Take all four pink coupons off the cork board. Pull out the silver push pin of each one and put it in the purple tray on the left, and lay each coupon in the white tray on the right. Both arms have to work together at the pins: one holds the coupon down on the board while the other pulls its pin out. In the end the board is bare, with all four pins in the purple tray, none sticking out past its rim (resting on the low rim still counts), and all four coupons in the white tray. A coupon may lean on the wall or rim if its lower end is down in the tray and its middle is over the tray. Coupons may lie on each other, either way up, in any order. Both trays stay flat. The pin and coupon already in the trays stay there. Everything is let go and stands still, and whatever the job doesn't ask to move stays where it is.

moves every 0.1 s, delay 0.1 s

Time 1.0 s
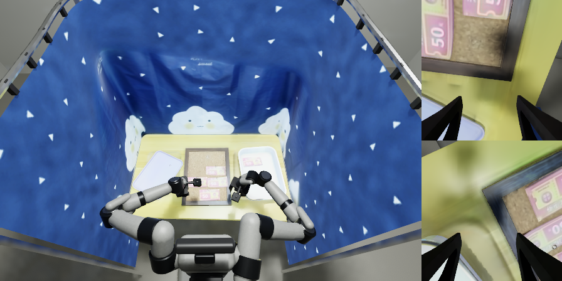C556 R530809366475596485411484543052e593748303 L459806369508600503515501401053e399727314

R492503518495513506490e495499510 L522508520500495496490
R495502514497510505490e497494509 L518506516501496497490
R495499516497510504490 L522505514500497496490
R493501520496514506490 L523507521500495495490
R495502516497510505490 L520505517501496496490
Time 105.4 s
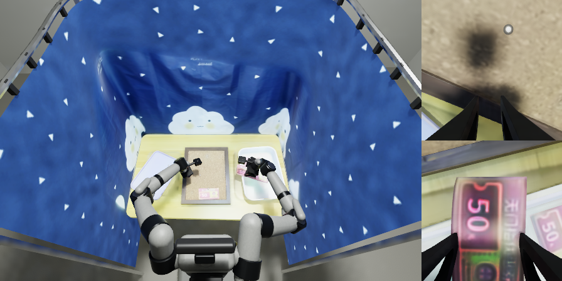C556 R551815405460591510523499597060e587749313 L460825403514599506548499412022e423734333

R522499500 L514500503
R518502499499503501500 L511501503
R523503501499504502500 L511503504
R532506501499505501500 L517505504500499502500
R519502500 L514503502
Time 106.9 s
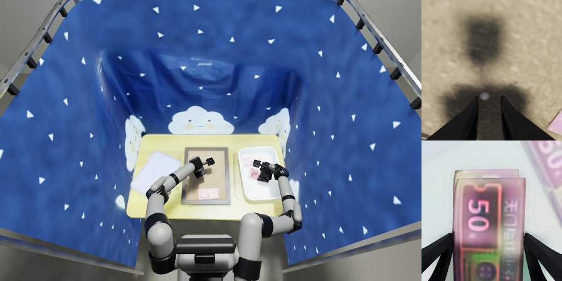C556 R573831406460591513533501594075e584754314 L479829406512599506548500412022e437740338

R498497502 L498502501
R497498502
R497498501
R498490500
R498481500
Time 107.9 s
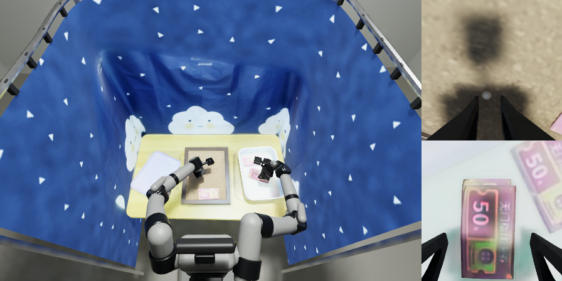C556 R573820407460591514532500595082e587750312 L478829406512599506549500413022e437741338

R499491500
R500495498
R499494498
R498493498
R498494498
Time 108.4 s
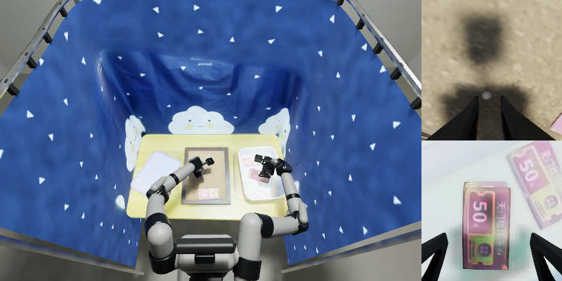C556 R573816407460591514532499595082e588749311 L478829406512599506549500413022e437741338

R498494499
R498494499
R498494499
R498496499
R497497500
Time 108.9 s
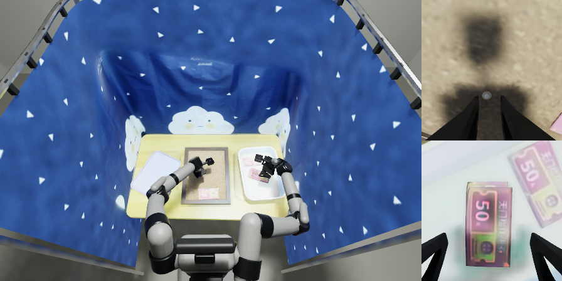C556 R573814406460591514532500595082e589748311 L478829406512599506549500413022e437741338

R497498500
R497498500
R498498500
R498498500
hold
hold
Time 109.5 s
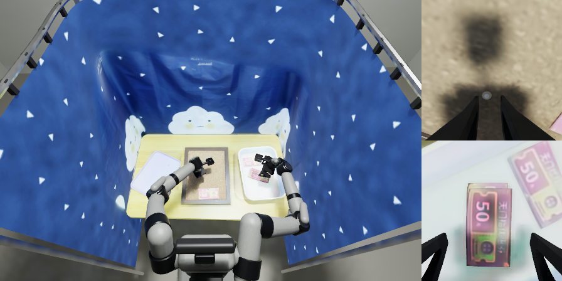C556 R573814407460590514532500595082e589748311 L478829406512599506549500413022e437741338

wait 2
L499502500500500499495
L497504501500500499495
L497506501
L496505501
L500504500
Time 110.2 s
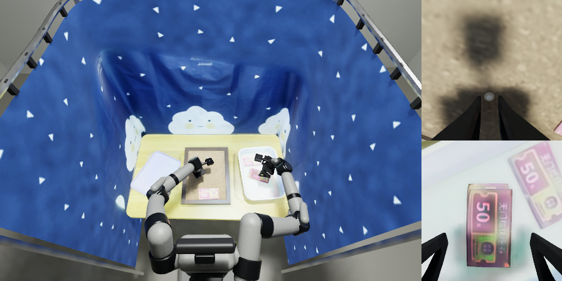C556 R573814407459590514532500595082e589748311 L477831406512599507549500413017e437741338

L501504500
L502503499
L502503499
L502503500
L502502500
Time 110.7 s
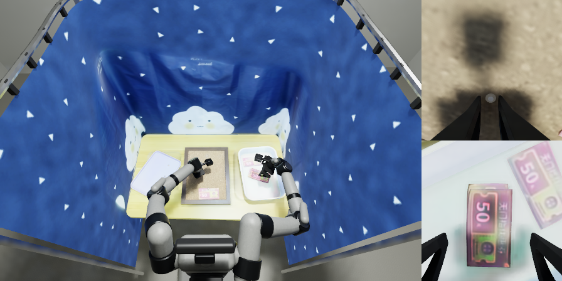C556 R573814407460590514532500595082e589748311 L477832406512599507549500413017e437742338

L501502499
L501502498
L501502498
L501502498
L502502498
L502502498
L501502498
L502500498
L502497498
L503498498
L503499499
L503501499
L502502498
L503502498
L501502499
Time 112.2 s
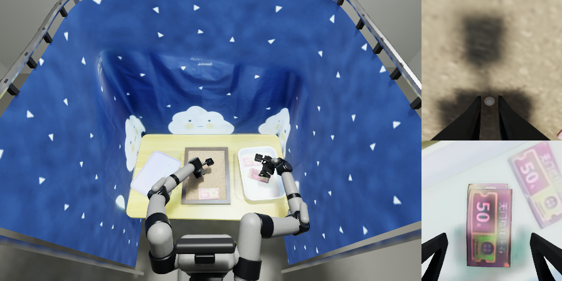C556 R573814407460590514532500595082e589748311 L478832407513599507549500413017e438742338

L500502499
L500502499
hold
L500502499
L500502499
L500502498
L500502498
L500502498
L500501498
L500501498
L501501498500501500495
L501501498500501500495
L500501498500500500495
L499501499500500500495
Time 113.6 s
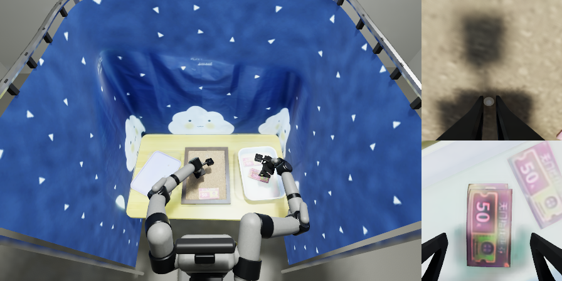C556 R573814407460590514532500595082e589748311 L478832407513599507549500413012e438742338

L499501499500500501495
L499501499500500500495
L501500499500500500495
L499501499500500501495
L499501500500500500507
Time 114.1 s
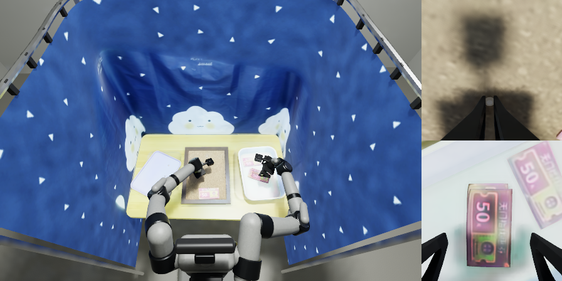C556 R573814407460590514532500595082e589748311 L478832407513599507549500413008e438742338

hold
hold
hold
L500501499
L500502498
L501502496
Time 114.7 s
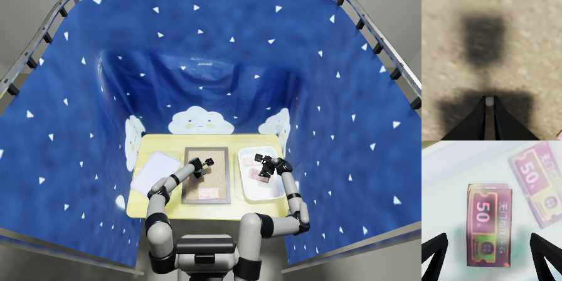C556 R573814407460590514532500595082e589748311 L478832407513599507549500413008e438742338

L501501495
L501502494
L502502492
L502500494
L502497495
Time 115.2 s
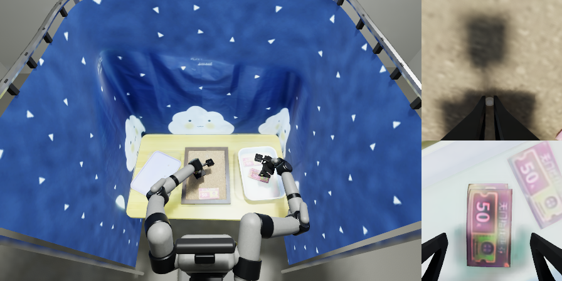C556 R573814407460590514532500595082e589748311 L478832406512599509549502413008e436743337

L501494496
L501490498
L502492500
L502494502
L503496501
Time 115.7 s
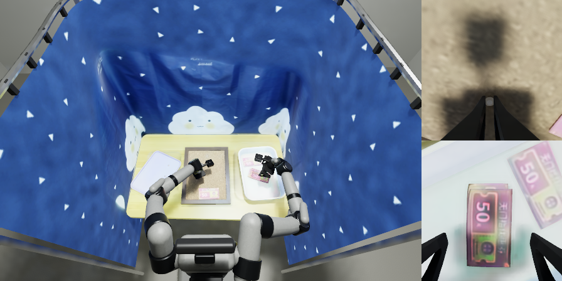C556 R573814407460590514532500595082e589748311 L478831404512599507549501413008e435742337

L503496501
L503496501
L503496501
L503497500
L502498500
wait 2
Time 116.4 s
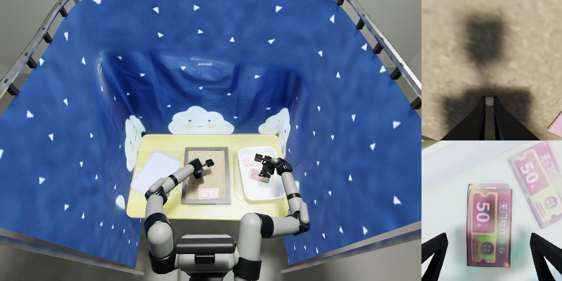C556 R573814407460590514532500595082e589748311 L478831404512599507549500413008e435742337

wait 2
L495497501
L489494502
L476492506500501500500
L465494507
L459497508501501501500
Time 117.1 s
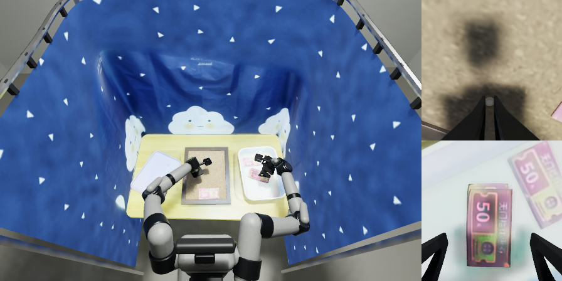C556 R573814407460590514532500595082e589748311 L473828405513599506548499412008e432739337

L460500508501502500500
L472501505
L471501505
L466501507501502500500
L469501506
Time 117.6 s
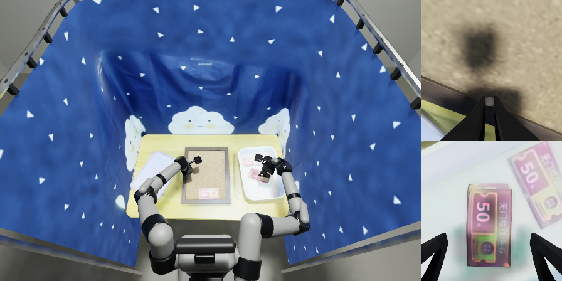C556 R573814407460590514532500595082e589748311 L459827408516599506545498411008e425736334

L465501506
L466501507501502500500
L473500506
L467500506
L466499508501501500500
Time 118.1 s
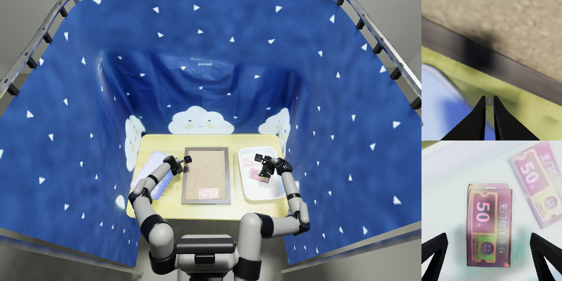C556 R573814407460590514532500595082e589748311 L444828409515599506544499410008e420734332

L473499507
L468503505
L467505506501501500500
L475504505
L482509501
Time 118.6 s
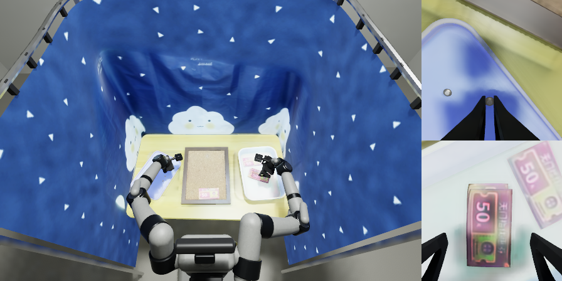C556 R573814407460590513532500595082e589748311 L429827413516598508543500410008e419734332

L485511502
L490512501
L495512499
L500508500500501500515
L501503500500501500515
